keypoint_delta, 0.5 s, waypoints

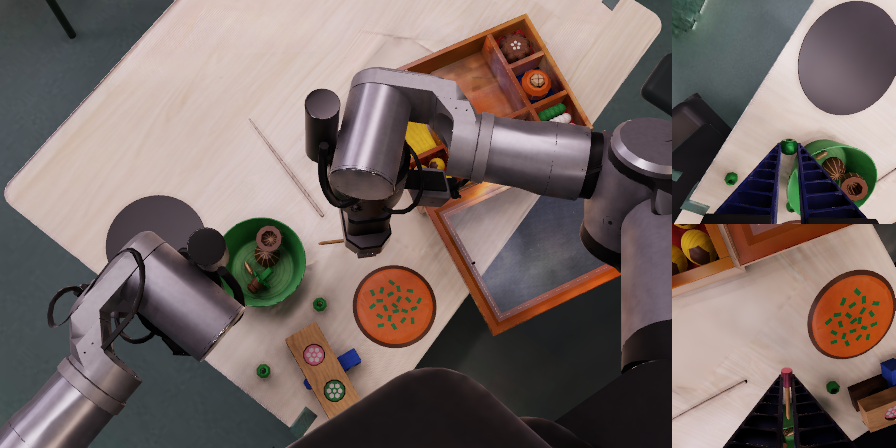R 26 1050 273, 3 99 -11, 16 -11 -98, 10. L -174 1035 185, -13 98 15, 5 -15 99, 17. Camera 1105, 0 96 27, 100 0 0

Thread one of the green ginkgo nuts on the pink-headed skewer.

R516488521413471420413464442 L463462531596489501617482539
